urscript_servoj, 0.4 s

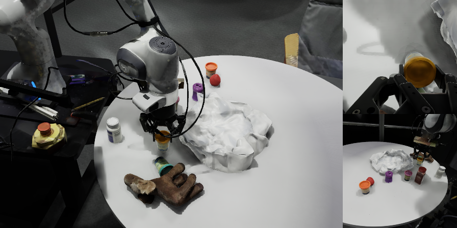R joints -8 20 -7 -136 5 157 60, 479 -141 66, -1 -1 -100, 99 17 -1, 51. Camera 701 -905 906, -18 71 -68, 97 25 0
servoj([-0.1392, 0.3566, -0.1299, -2.3812, 0.0889, 2.7408, 1.0462])
rq_move(108)

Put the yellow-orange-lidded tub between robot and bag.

servoj([-0.0549, 0.1669, -0.1397, -2.6235, 0.0461, 2.7985, 1.1521])
rq_move(224)
